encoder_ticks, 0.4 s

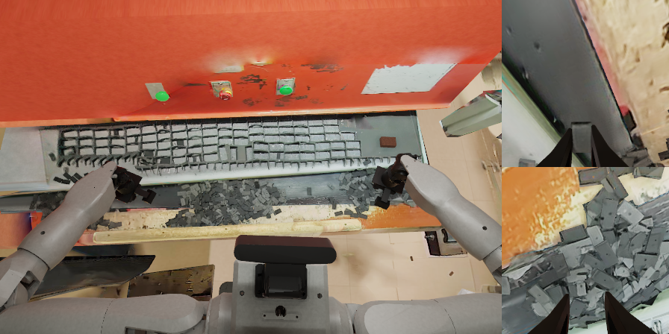R joints -64 -79 82 111 21 34 72, 465 -394 152, 0 1 -100, 38 93 1, 29. L joints 36 90 -59 -110 -9 0 68, 419 494 131, 0 0 -100, -93 36 0, 15. Camera 45 56 1351, 38 1 -93, 3 -100 0
1321,1148,2978,3311,2288,2430,2868,29,2463,3073,1371,801,1950,2049,2822,15

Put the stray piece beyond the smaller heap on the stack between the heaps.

1341,1071,2987,3217,2307,2468,2784,30,2491,2983,1388,706,1888,2080,2909,12
